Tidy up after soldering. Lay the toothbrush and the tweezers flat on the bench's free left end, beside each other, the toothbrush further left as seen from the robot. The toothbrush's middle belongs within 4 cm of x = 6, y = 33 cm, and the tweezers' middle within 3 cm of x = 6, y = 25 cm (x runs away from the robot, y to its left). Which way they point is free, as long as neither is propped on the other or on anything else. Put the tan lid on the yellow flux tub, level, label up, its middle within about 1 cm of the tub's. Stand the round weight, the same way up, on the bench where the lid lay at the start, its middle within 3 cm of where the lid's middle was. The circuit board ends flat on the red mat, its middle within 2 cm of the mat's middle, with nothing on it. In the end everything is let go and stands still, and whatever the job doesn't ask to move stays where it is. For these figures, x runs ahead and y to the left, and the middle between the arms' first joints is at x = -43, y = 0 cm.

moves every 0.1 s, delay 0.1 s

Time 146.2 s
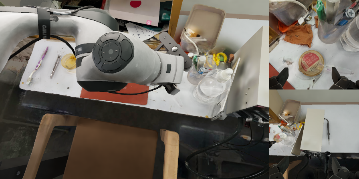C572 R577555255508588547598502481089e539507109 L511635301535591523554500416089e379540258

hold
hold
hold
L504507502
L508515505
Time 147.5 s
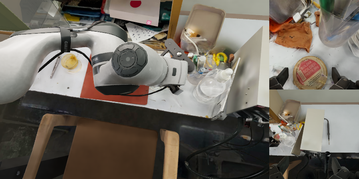C572 R577555255508588547598502481089e539507109 L516647304535591523555500416085e384557254

L501500499500500500460
L501500500500500500460
L500500499499501500460
L500500500500500500460
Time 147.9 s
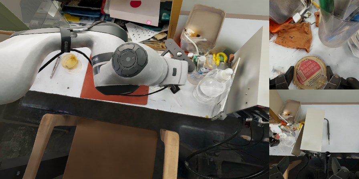C572 R577555255508588547598502481089e539507109 L516647304535591523554500416070e384557254

L500500500500500500460
hold
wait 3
L499492499
L497484498
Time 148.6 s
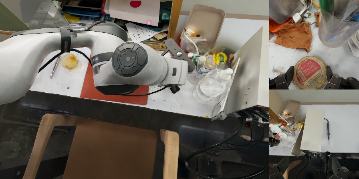C572 R577555255508588547598502481089e539507109 L516647304535591523554500416070e384556255

L489473498
L482469499
L478473500
L478478499
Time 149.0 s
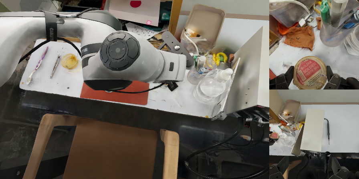C572 R577555255508588547598502481089e539507109 L512637304535591524554501416070e380544258

L488490498
L496497498
L501501498
L501501499
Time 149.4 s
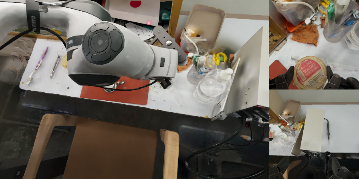C572 R577555255508588547598502481089e539507109 L507633304535591523554501416070e376536260

L501498501
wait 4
L497499502e497498502
L488497509500496499490e492491505
L475493518500492499490e484481509
